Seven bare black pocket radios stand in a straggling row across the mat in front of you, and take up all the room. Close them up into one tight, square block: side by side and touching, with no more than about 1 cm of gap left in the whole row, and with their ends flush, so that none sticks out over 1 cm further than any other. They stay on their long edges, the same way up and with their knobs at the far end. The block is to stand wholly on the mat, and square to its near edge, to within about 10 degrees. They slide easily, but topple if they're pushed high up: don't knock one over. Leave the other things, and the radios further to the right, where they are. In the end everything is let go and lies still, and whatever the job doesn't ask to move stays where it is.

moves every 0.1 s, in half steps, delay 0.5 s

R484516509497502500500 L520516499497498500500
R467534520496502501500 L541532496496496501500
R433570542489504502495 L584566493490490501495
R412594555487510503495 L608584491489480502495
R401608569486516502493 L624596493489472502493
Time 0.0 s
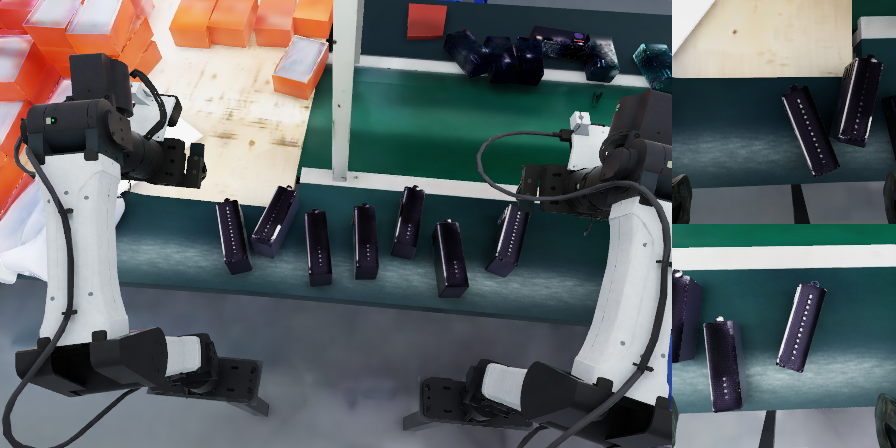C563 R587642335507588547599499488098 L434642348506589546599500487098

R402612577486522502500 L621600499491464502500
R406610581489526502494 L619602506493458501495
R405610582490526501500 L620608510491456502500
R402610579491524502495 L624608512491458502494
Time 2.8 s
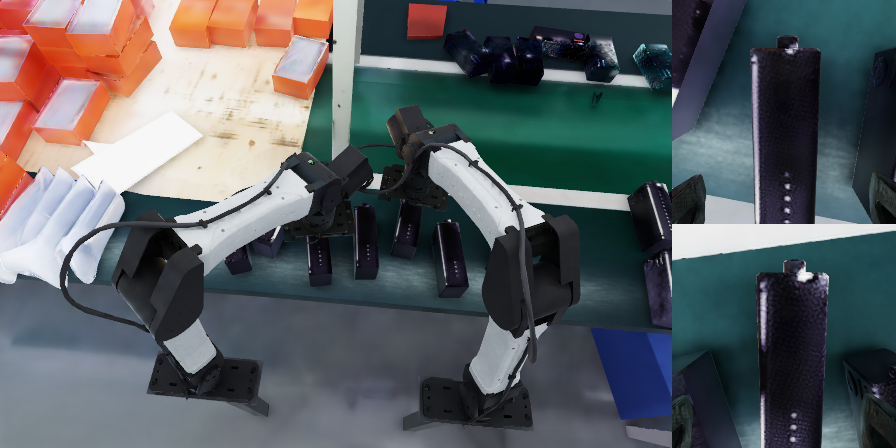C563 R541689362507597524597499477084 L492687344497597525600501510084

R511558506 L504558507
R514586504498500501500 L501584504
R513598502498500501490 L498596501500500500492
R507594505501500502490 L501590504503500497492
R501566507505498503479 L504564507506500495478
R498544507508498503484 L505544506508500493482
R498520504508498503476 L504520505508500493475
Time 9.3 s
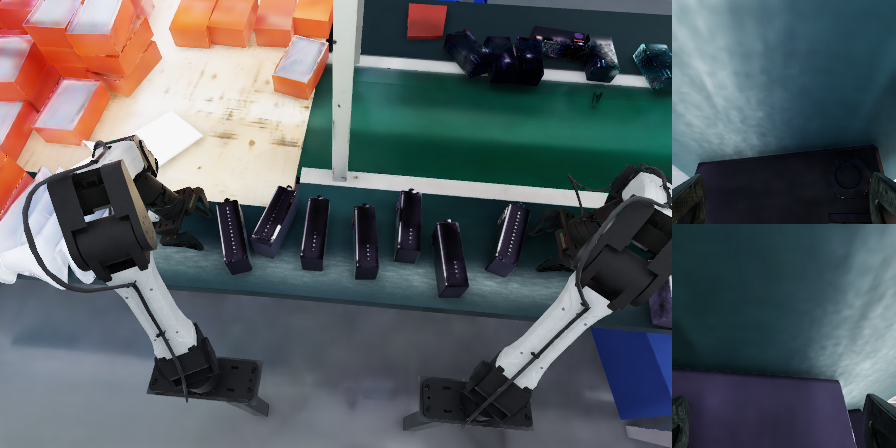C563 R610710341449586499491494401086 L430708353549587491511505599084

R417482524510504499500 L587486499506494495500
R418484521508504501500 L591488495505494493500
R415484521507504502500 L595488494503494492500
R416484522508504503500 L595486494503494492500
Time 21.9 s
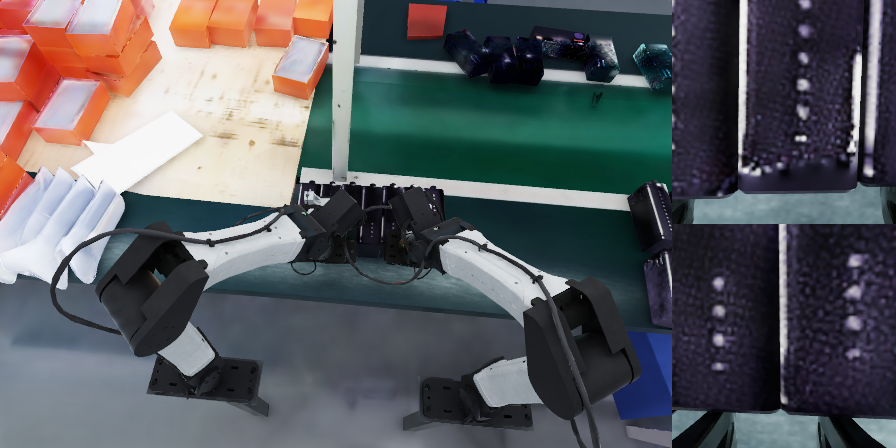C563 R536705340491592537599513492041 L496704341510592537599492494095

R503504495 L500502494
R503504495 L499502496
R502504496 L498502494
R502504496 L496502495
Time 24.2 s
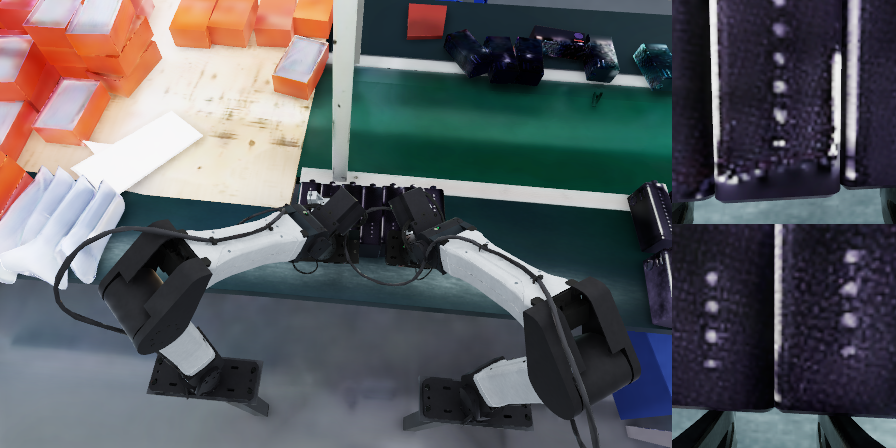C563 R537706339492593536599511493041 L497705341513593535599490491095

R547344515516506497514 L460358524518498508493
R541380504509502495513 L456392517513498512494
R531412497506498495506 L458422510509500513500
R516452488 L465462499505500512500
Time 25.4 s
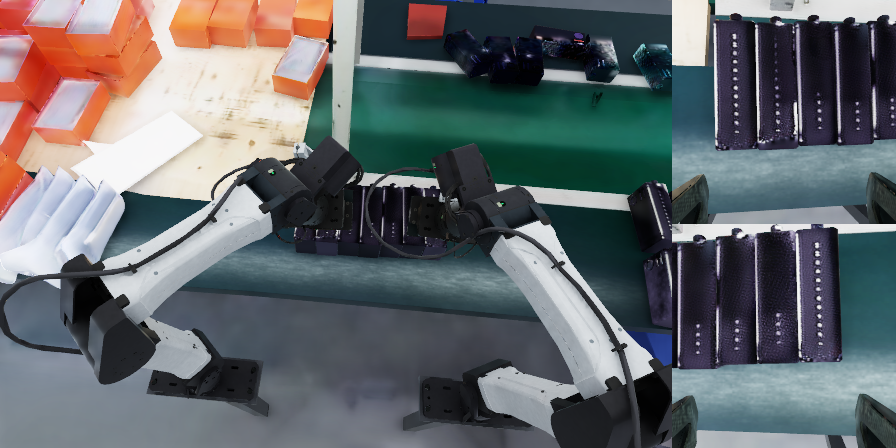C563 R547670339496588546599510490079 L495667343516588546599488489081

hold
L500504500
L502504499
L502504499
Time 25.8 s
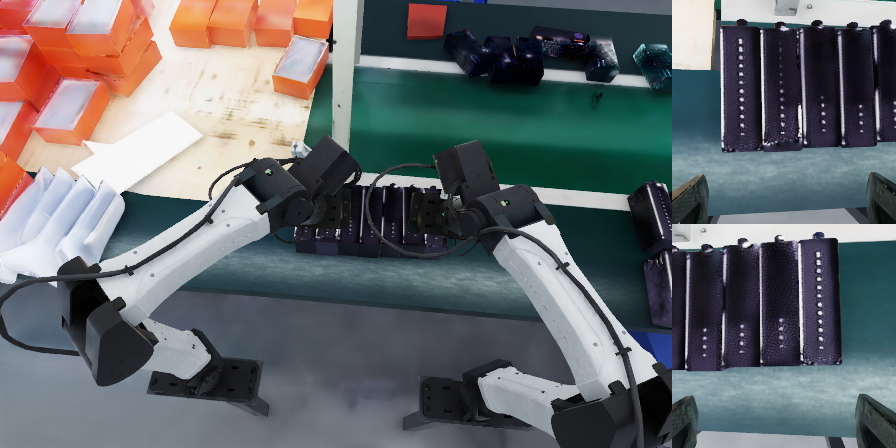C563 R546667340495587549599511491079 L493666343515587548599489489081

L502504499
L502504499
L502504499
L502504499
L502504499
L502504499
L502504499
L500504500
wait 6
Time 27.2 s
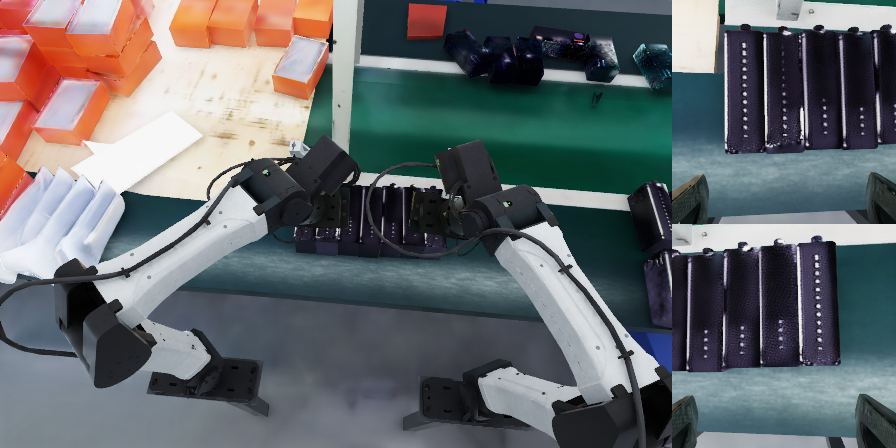C563 R547666340495587549599511490079 L493666343515586548599489489081

hold
hold
hold
hold
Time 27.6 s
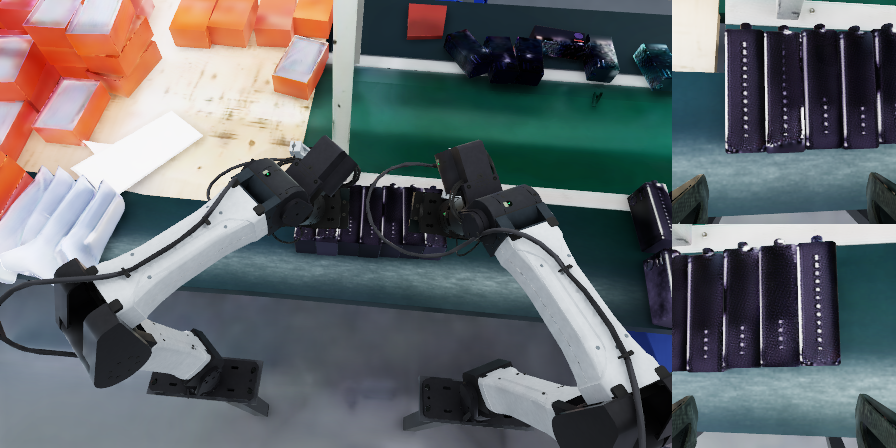C563 R547666340495587549599511490079 L493666343514586548599490489081

hold
hold
hold
hold
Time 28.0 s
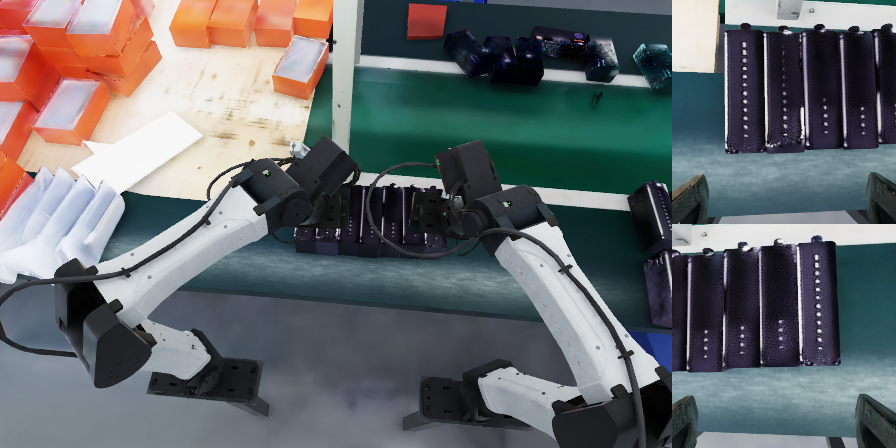C563 R547666340495587549599511490079 L493666343515586548599490489081

done
